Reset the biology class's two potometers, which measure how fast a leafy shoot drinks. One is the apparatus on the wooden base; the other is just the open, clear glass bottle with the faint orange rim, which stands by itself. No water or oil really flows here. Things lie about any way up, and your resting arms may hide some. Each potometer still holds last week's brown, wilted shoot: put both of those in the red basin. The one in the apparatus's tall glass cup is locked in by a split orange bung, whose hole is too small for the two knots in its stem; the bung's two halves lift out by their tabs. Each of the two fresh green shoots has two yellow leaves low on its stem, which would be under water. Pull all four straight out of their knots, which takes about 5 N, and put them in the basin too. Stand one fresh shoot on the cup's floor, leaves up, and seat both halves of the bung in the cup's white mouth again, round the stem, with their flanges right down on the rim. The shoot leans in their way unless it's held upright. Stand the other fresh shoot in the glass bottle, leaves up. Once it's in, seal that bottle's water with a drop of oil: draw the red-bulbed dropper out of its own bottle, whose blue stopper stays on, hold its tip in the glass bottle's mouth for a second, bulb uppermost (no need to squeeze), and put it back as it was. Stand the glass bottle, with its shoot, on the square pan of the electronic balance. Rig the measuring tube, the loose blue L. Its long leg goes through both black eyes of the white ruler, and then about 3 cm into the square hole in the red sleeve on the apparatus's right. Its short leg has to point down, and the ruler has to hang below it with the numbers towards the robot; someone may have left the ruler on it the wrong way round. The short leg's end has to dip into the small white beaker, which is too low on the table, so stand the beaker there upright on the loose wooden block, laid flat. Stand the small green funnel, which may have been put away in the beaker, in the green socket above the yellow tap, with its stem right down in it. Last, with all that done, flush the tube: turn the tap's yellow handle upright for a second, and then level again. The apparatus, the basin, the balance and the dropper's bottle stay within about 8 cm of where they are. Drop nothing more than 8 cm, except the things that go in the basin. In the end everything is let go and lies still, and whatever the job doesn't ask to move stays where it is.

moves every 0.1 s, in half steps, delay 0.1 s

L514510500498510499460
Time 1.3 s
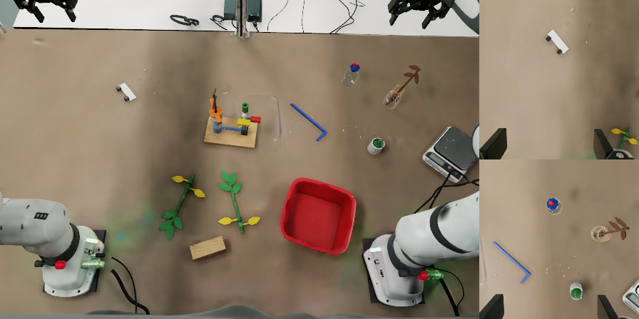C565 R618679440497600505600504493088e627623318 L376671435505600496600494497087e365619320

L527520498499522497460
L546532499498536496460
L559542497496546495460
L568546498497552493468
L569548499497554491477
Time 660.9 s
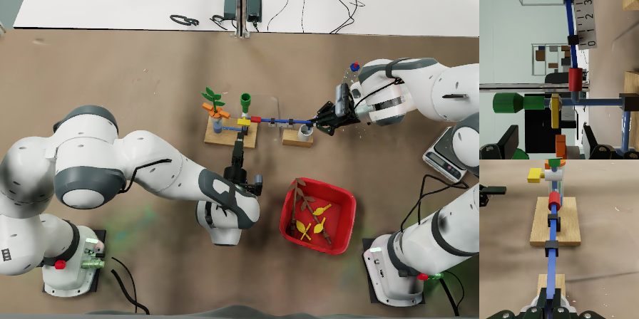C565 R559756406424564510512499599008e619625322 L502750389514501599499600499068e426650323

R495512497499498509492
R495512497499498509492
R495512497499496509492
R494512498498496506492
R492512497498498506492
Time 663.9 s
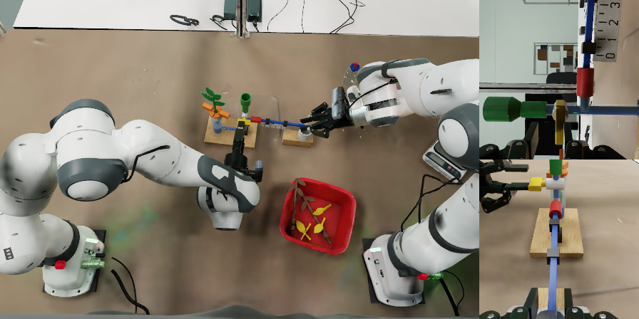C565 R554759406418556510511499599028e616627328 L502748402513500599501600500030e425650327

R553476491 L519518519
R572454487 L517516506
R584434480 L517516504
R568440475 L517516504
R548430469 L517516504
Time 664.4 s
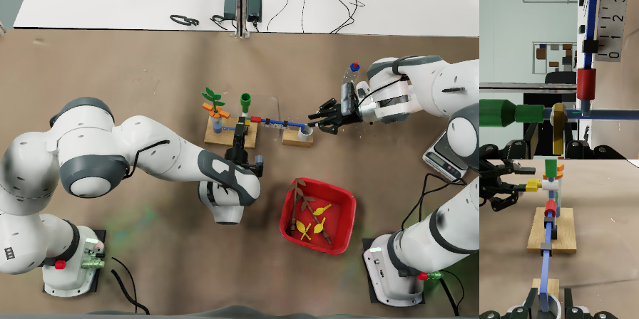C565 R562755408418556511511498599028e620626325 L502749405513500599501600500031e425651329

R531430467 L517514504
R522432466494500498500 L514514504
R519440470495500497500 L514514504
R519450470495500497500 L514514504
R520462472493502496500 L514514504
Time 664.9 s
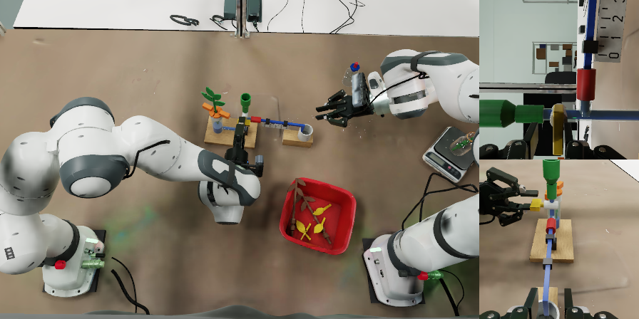C565 R565743408418555511511497599028e626622316 L502749405513500599501600500031e425651329

R520472472493502496500 L514514504
R519478474493502496500 L514514504
R520482477493502496500 L511510502
R520484477493502496500 L507506500
R520484477494502494500 L506502499
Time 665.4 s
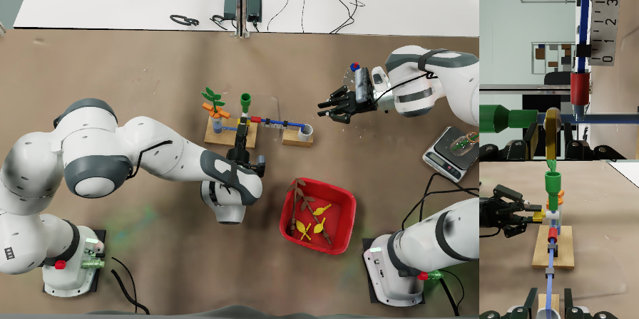C565 R565736407417555510511498599028e629621310 L504751405513501599500600499031e426653329

R520486477494502494500
R517492478494502494500
R519498479494502494500
R519504479494502494500
R519506479494502494500
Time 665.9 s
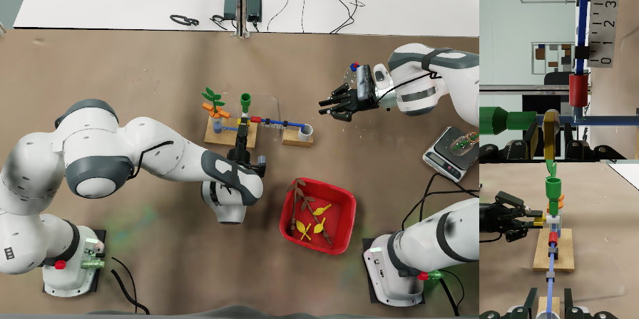C565 R565733407417555510511498599028e630621308 L504751405513501599500600499031e426653329

R517506480494502494500
R517506480494502494500
R517506480494502494500
R517506480494502494500
R517506480496502495500
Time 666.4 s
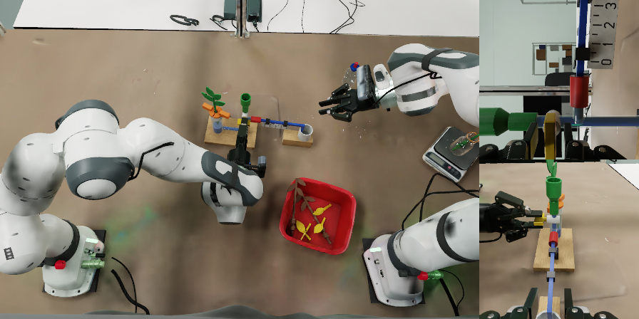C565 R565733407417555510511498599028e630621308 L505751405513500599499600500031e426653329

R515504484
R511502490
R510502495
R509504497
R508504498
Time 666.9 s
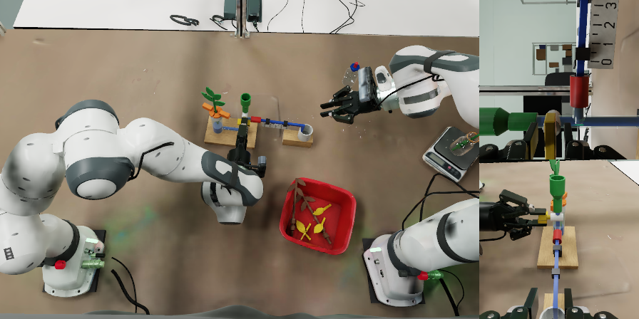C565 R566733405418556510511499599028e631621306 L505751405513500599499600500031e426653329

R508504498
R508504498
R508504498
R508504498
R507502497
R504502498
hold
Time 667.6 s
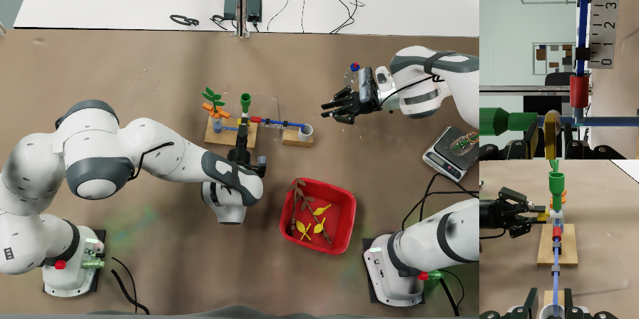C565 R567734404418557510512499599028e631621306 L505751405513500599499600500031e426653329

L497500501500498500469
L497500501500498500469
L497500501500498500472
L498500499500500500482
L498500499500500500488
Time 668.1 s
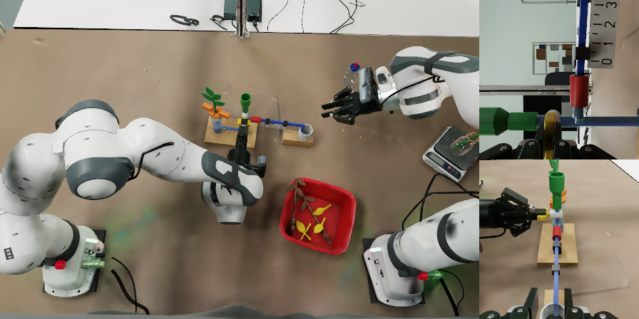C565 R567734404418557510512499599028e631621306 L504751405513500599499600500011e426653329

L498500499500500500488
L498500499500500500488
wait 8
L498500499503500514490
L498500499505500529490
L498500499508500558490
L498500499511500576490
L498500499512500589490
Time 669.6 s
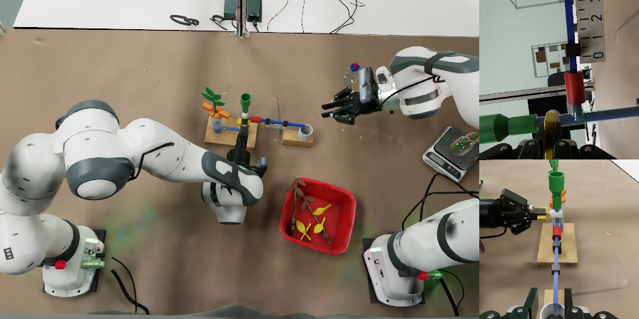C565 R568734404419557510512499599028e631621306 L504751405513500599482598502011e427653328

L498498499512500596490
L498498499513498599490
L498498499513498601490
L500498500513498601490
L500498500513498601490
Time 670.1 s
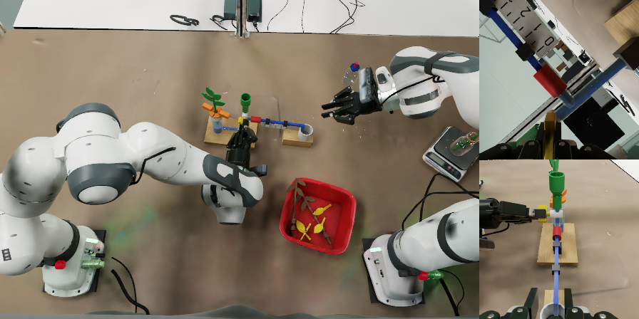C565 R567734404419557510512499599028e631621306 L504751405513500599429569509011e428653326

L500498500513500601490
L500496500512500600490
L500496500509500586490
L501496498508500572490
L501496498504500545490e502494482
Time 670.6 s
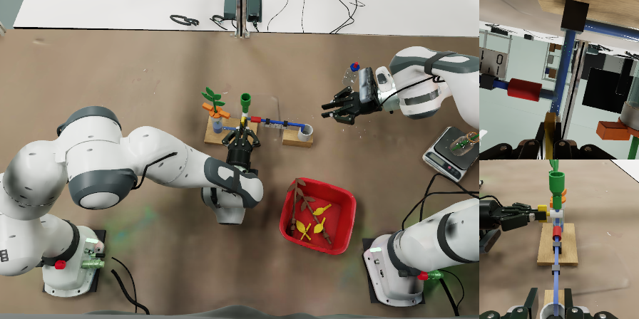C565 R567734404419557510512499599028e631621306 L504751405512499599402515512011e428653324

L503496499502500527490
L503496499499500513490
L503496499497500508490
L503496499
L503496499
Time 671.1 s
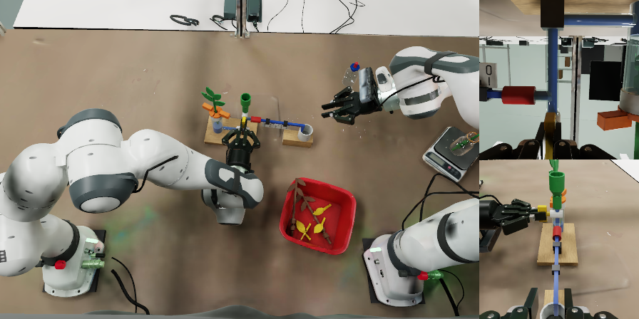C565 R567734404419557510512499599028e631621306 L504751405512498599401501512011e429654323

L503496499
L503496499
L503496499
L503496499
L503496499
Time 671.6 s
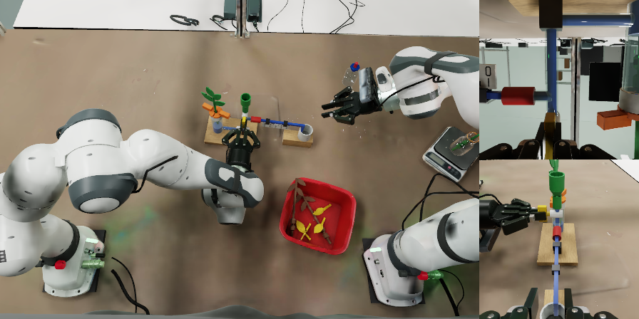C565 R567734404419557510512499599028e631621306 L504751405512500599401500512011e429653322

L503496499
L503496499
L503496499
L503496499
L503496499
L503496499
L503496499
L503496499
L503496499
L503496499
L503496499
L503496499
L503496499
L503496499
L503496499501502484490
L503496499498502470490
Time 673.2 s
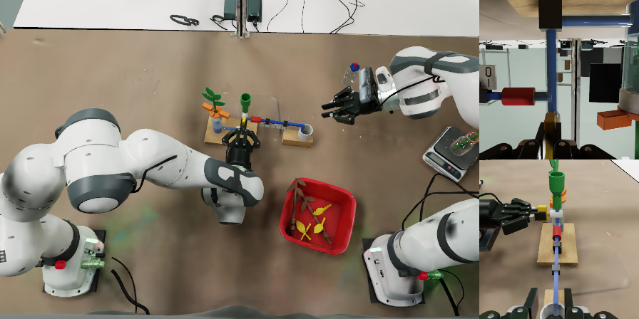C565 R567734404419557510512499599028e631621306 L504751405512500599401500512011e428653322

L503496499495502442490
L503496499493500419490
L503496499490500405490
L501496498489500398490
L500496500489500395490
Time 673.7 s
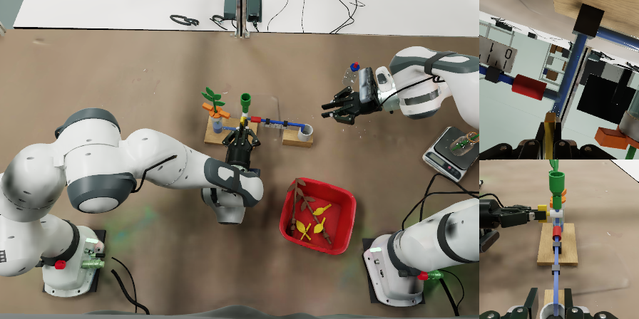C565 R567734404419557510512499599028e631621306 L504751405513500599408538512011e428653322

L500496500489500395490
L500496500487498394490
L500496500487498394490
L500498500487498394490
L498498499488498393490e499504509
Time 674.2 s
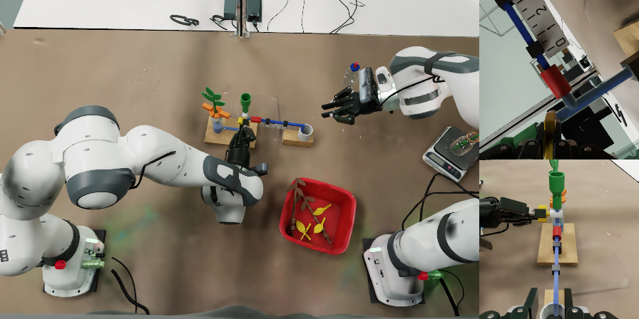C565 R567734404419557510512499599028e631621306 L505751405513501599449586506011e428652324

L497498501490498408490e500504507
L497498501492498424490
L497498501495498449490
L497500501497498467490
L497500501499498480490
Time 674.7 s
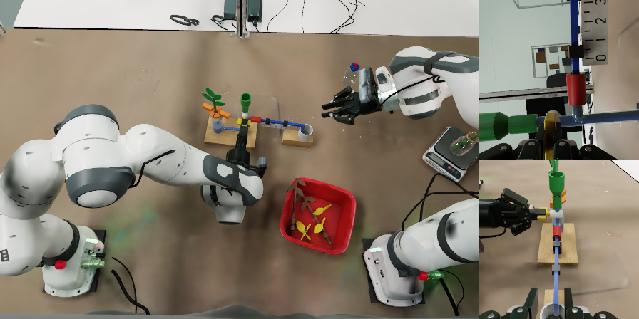C565 R567734404419557510512499599028e631621306 L505751405514500599493600501011e427652325

L497500501499498487490
L497500501499498490490
L497500501499498490490
L497500501499498490490
L497500501501498491521
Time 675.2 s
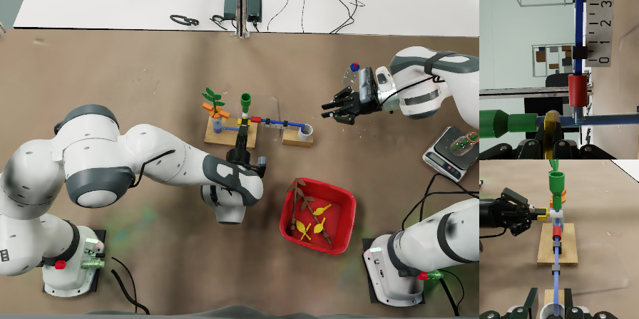C565 R567734404419557510512499599028e631621306 L505751405514500599496600500011e427652325

L497500501500498493521
L497500501500498493521
L490506501498494492513
L484512502497494493500
L483514504497492493500
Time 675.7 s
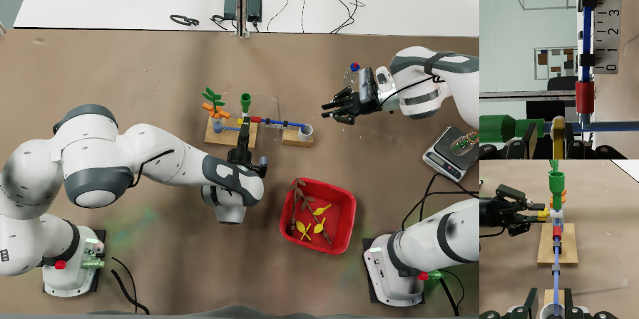C565 R567734404419557510512499599028e631621306 L507749405516499599497600501033e427652325

L481516504499492494500
L481516504499492494500
L481516504499492494500
L481516504499492494500
L481516504499492494500
L481516504499492494500
L481518504498492496500
L486516503498494496500
L493512503
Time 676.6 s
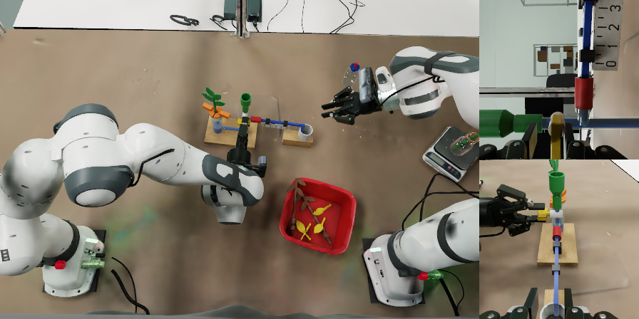C565 R567734404419557510512499599028e631621306 L505750405514500599499600500033e427652325

L496506502
L494504480
L492504457
L491504440
L491502437
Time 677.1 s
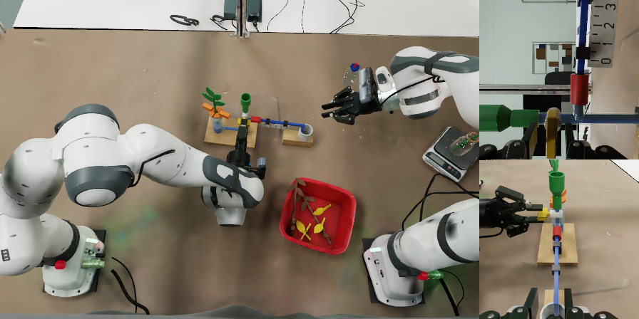C565 R567734404419557510512499599028e631621306 L504751402512501599500600499033e427652325

L490498441
L490496453
L490494463
L490492472
L490490475
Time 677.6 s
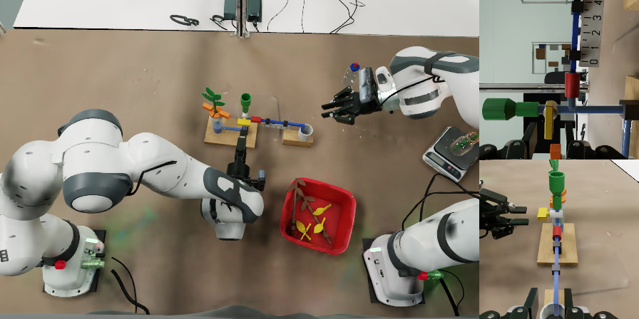C565 R567734404419557510512499599028e631621306 L504752393512501599500600499033e428652322

L490490475
L492490476
L492488476
L492488478
L492488483
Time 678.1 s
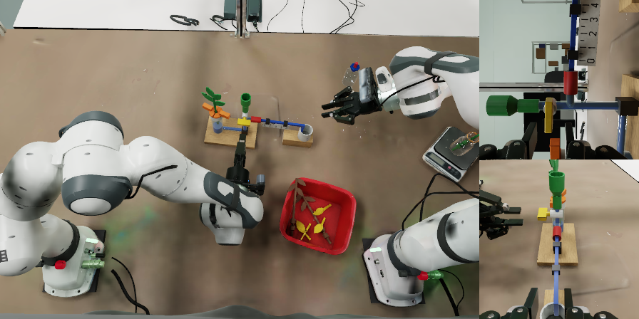C565 R567734404419557510512499599028e631621306 L503752390512500599500600500033e428652321

L493488488
L493486493
L493486496
L493486496
L493488496
L492488495
L494488494
L496490495
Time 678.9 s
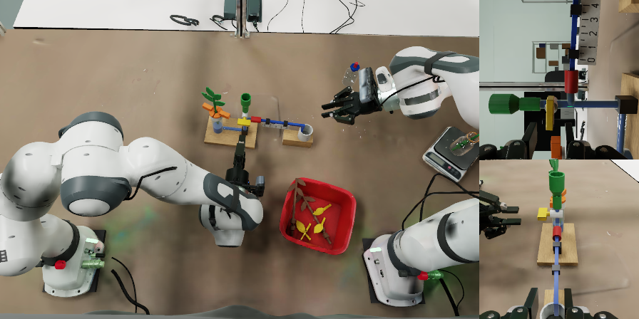C565 R567734404419557510512499599028e631621306 L503752389512500599500600500033e428652320

L496492495
L496492495
L496492495
L496492495
L496492495
L498492496
L498494499
L499496502
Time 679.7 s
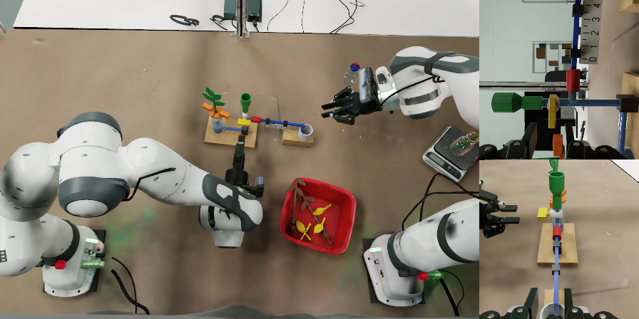C565 R567734404419557510512499599028e631621306 L502751388512500599500600500033e428651320

hold
hold
hold
hold
hold
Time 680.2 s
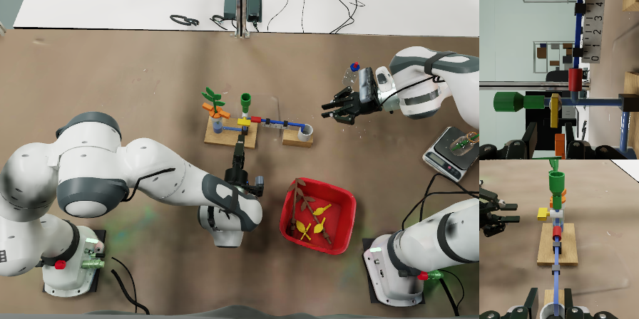C565 R567734404419557510512499599028e631621306 L502750388512500599500600500033e428651319

hold
hold
hold
hold
hold
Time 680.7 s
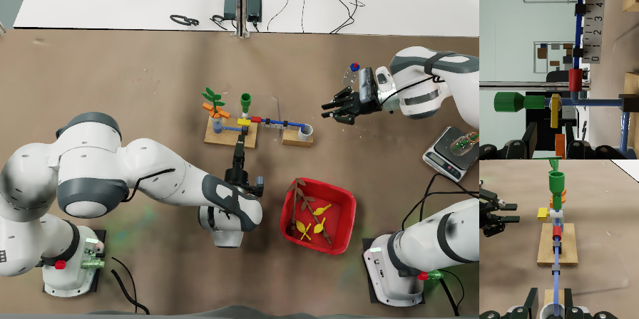C565 R567734404419557510512499599028e631621306 L502750388512500599500600500033e428651319

hold
hold
hold
hold
hold
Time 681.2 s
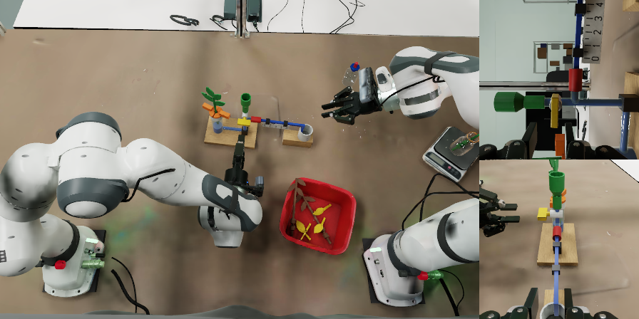C565 R567734404419557510512499599028e631621306 L502750388512500599500600500033e428651319

hold
hold
hold
hold
hold
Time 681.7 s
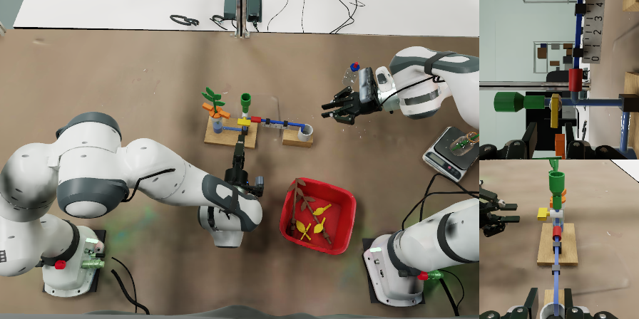C565 R567734404419557510512499599028e631621306 L502750388512500599500600500033e428651319

done
